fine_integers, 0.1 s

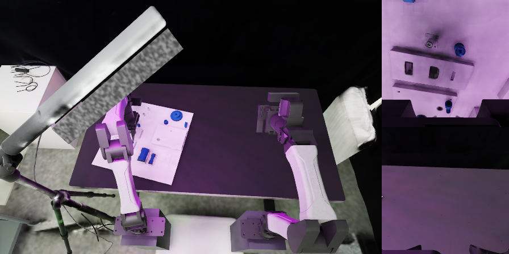R 343 -243 239, 75 2 -66, 2 -100 0, 73. L 367 338 58, -17 2 -99, -2 -100 -1, 28. Camera -105 27 998, 50 3 -87, 3 -100 -2
34344,-24348,23905,-28503,-295,-12970,7334,36665,33774,5809,-31162,361,2682,2821

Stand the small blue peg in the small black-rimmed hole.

34338,-24351,23877,-28518,-292,-12941,7334,36502,33567,4574,-31178,316,2638,2892
